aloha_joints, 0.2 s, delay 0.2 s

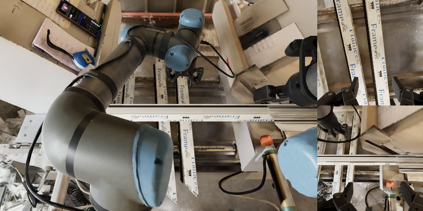R joints -72 -55 -110 -79 84 15, 377 -301 517, 47 2 -88, 3 -100 -1, 87. L joints -109 -122 -70 -76 90 -12, 640 -108 285, 6 -3 -100, -13 -99 2, 64. Camera 11 8 975, 60 -2 -80, -1 -100 2
[-1.903, -2.127, -1.215, -1.330, 1.579, -0.205, 0.73, -1.261, -0.961, -1.926, -1.371, 1.470, 0.256, 0.99]

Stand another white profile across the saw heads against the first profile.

[-1.887, -2.172, -1.209, -1.321, 1.519, -0.243, 0.74, -1.261, -0.961, -1.926, -1.371, 1.470, 0.256, 1.00]
